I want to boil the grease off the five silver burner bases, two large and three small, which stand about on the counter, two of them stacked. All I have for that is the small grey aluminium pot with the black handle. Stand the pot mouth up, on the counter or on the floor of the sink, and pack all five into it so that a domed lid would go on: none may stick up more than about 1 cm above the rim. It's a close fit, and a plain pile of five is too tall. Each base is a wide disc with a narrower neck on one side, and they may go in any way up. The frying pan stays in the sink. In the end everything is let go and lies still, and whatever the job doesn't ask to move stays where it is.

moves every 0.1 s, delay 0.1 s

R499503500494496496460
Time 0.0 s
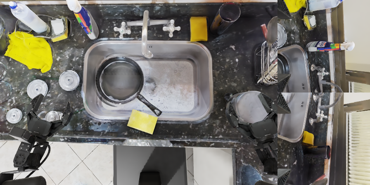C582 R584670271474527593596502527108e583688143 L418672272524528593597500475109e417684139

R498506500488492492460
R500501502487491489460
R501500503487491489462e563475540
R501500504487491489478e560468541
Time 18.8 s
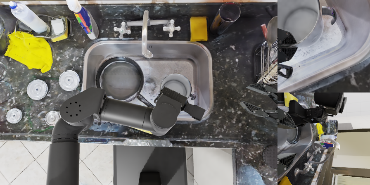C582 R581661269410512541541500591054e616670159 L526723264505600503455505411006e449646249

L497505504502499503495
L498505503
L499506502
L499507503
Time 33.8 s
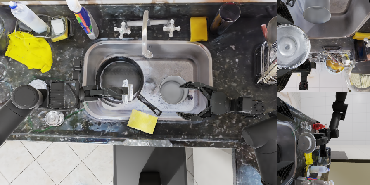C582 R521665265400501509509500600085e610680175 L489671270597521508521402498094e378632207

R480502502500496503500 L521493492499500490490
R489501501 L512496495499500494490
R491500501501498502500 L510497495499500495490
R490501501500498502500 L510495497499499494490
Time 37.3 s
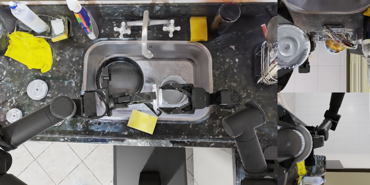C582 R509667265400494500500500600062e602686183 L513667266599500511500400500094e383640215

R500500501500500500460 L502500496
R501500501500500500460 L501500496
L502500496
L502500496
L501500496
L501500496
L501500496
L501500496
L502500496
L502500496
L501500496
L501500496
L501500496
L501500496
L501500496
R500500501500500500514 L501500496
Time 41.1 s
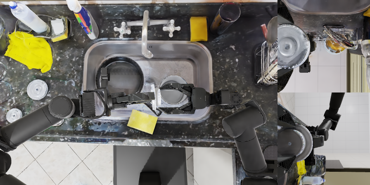C582 R509667265400494500500500600062e602686183 L512667266599500511500400500094e383640215

L502499497
L502499497
L502499497
L502499497
L502499497
L502499497
L502499497
L502499497
L502499497
L502499497499501499515
L502499497499501499515
L502500497500501499513
R499499498 L498501505500498500507
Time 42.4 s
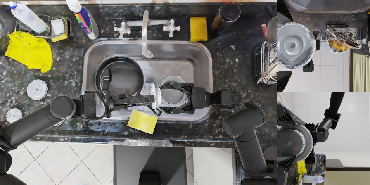C582 R509667266400494501501500600062e601686183 L513667264600499508499400500107e383640215

R499499498 L497502505
L498501503
L499501502
hold
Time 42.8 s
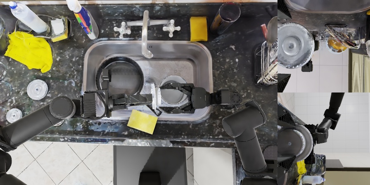C582 R509667266400493501501500600062e602686183 L513667265600500510500400500108e382640214

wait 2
L486500501
L471500501
R504507502499501493490 L464501502502500503500
R508513505498503487490 L465501501503500505500
R511514506498504484490 L466502500504500507500
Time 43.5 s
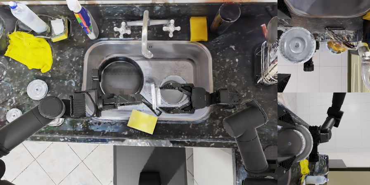C582 R510670267400502503503502600062e604684184 L500668264600503509503400499108e379637208

R511514506498504484490 L466503500504500509500
R511514506498503485490 L466503501505500511500
R512514506498503485490 L465503501506500512500
R512514506499504484490 L465502501506500513500
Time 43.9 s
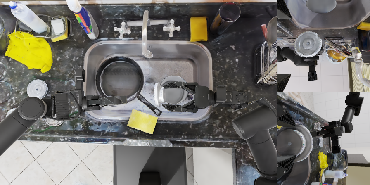C582 R515677269403524507509506599062e612677187 L485671264598518510518402494108e375632200

R511513506499504484490 L466502501506500513500
R510513505498503485490 L466502501506501512500
R510514505498503485490 L466503501506501512500
R511513506498503484490 L465503501506500512500
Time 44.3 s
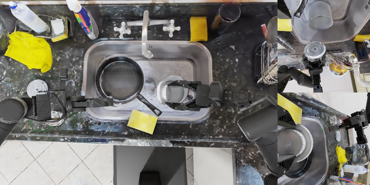C582 R519683271411545511515507599062e616670192 L471673263593535510536408486108e373629193

R511513506498503484490 L465503500506500512500
R510512507499503485490 L466503501506500513500
R510513507499503485490 L466503501506500513500
R511512507499503485490 L466502501506501512500
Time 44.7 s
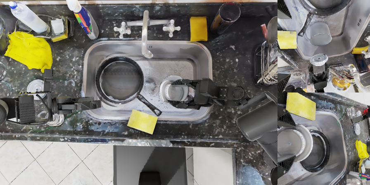C582 R524690273424564512522507597062e617664200 L457676263585551513552417480108e371627188

R511512507499503485490 L465503500506501512500
R510512507498503484490 L466503501506500512500
R510512506498503484490 L465503501506500512500
R508511507499503485490 L465503500506500513500
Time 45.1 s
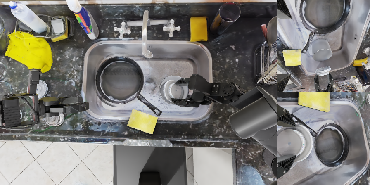C582 R529696275442580512528506596062e615660210 L442679263575564517566430473108e371625183

R508512507499503485490 L466502500506500512500
R507513507498503486490 L467502500506501512500
R508513508498503485490 L467502499505501512500
R507514507497503485490 L467502499505501512500
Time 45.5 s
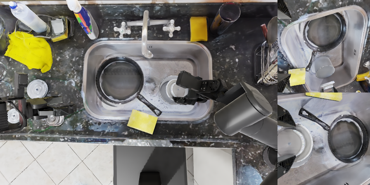C582 R531703276460591510533504594062e610652221 L427681263562575522578446468108e370624179

R511512512498504484490 L467503499506501512500e500490486
R509513514498504484490 L468503498505501512500e500489485
R504516510496503484490 L466507495503500512500
R500518509496503484490 L467506495503501510500
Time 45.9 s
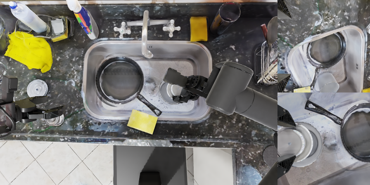C582 R533710279481598506538502592062e603638234 L413683262548583527586462465108e371622173

R497519508496504485490 L468506496503501510500
R498511506497502491490 L469506496502501509500
R501503505499501497490e492484506 L469505495502501508500
R503500504e501483501 L468506494501500508500e502489487
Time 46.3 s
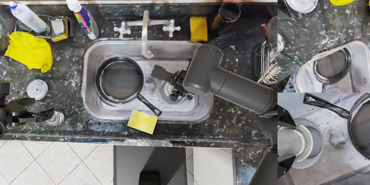C582 R531716280493600501541501591062e592631243 L399686261537588530589475462108e371620168

R505499504 L468508492500500507500e503488488
R504499502 L467509491499501507500
L468509491499501506500
Re500482500 L469509492499501505500
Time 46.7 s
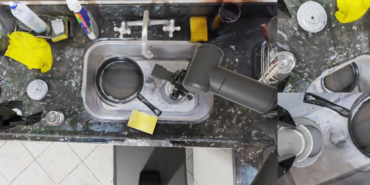C582 R532715280494600502541500591062e592626243 L385689258528591530591484461108e372617164

Re499478500 L468510491498500505500
R505499503 L468510491498500505500
L468509491498500505500
R498501498 L467509490498500505500
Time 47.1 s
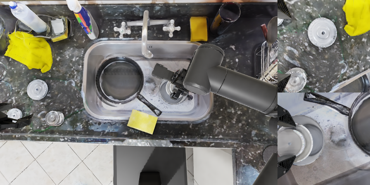C582 R533715281494600503541500591062e592622243 L372693255521594528592491461108e372615162

Re497479500 L467509490498500505500e502490498
Re496476500 L467511490498500505500e502490499
R504498503 L467511490498500506500
L481506494499500503500
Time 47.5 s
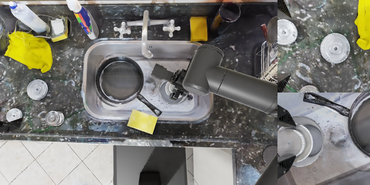C582 R533715281495600502541500591062e592618243 L358697251514596526592497461108e373612161

L487510495498500502500
Re497485500 L486515496497500503500
Re497484500 L487517496497500503500
R503500501 L494509499
